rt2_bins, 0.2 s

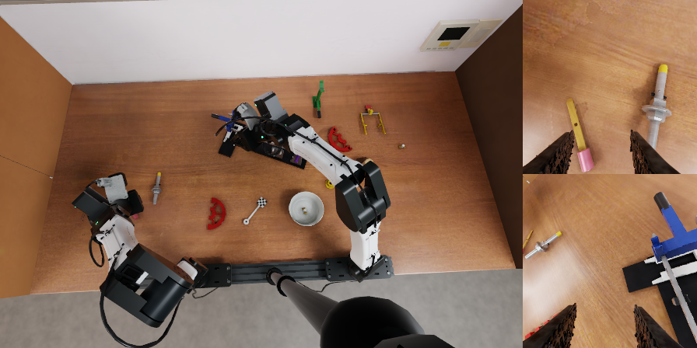R 412 110 162, 19 72 -67, 72 -57 -41, 40. L 252 465 98, 55 19 -81, 28 -96 -3, 39. Camera 29 56 949, 31 -2 -95, -5 -100 0

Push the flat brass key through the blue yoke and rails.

0 128 128 128 128 128 128 138 97 123 120 116 144 161 140
